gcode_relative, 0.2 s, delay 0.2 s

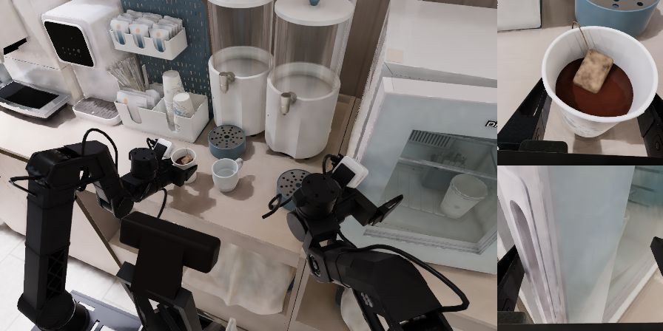R 383 -236 246, 79 -61 0, -61 -79 1, 101. L 451 251 59, 93 -16 -33, -17 -98 -1, 62. Camera -83 -147 722, 64 24 -73, 35 -94 -1

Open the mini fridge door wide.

T1 G91 G1 X-8.7 Y-1.7 Z0.4 A0.1 B-0.1 C0.6 S101.0
T2 G91 G1 X-0.3 Y-0.8 Z9.2 A0.0 B0.0 C0.0 S58.0
